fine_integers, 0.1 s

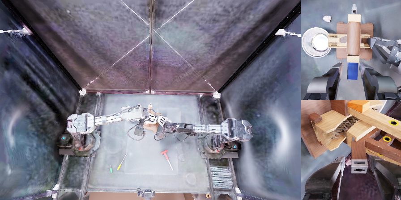R 166 -56 139, 51 56 -65, 17 68 72, 36. L 137 24 234, 22 -6 -97, -25 -97 1, 30. Camera -165 3 1142, 42 -1 -91, 1 -100 1
16648,-5603,13921,5043,24743,9982,3649,13723,2397,23361,30609,-3941,3568,2972

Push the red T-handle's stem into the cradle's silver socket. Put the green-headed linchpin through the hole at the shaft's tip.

16673,-5626,13947,5037,24739,9986,3662,12953,2241,23294,30626,-4056,3425,3081
